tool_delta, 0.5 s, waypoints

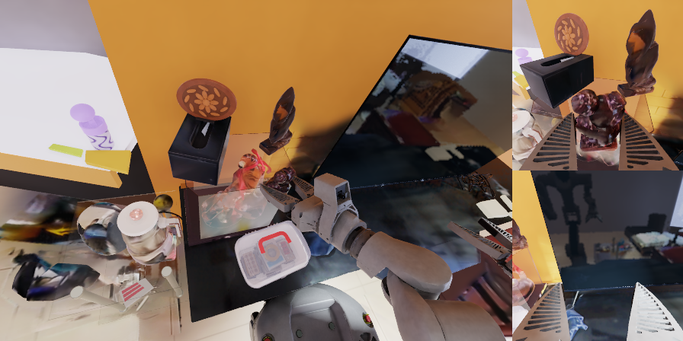R 700 441 250, -18 39 90, 98 4 18, 119. L 140 444 322, -44 46 77, 87 0 50, 77. Camera 888, 15 77 62, 98 -19 0

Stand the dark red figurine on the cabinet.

R500500500500500500499 L409424484502499500494
